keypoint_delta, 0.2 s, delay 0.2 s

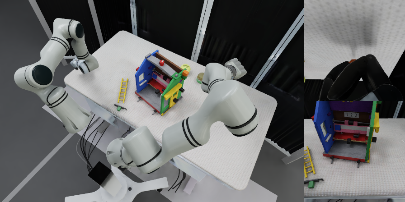R 297 653 583, -46 70 55, 79 5 61, 35, tips -17 95 113, -33 124 135, -29 87 77, -41 86 60, -60 81 54. L -403 927 870, 50 78 38, -67 7 74, 18, tips 16 95 109, 41 111 136, 36 84 80, 48 85 63, 64 81 53. Camera 976, 0 83 55, 100 0 0

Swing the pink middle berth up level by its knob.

R477491521512527471509511495t500500500i500500500m500500500 L532476549532507439503504464l500500500
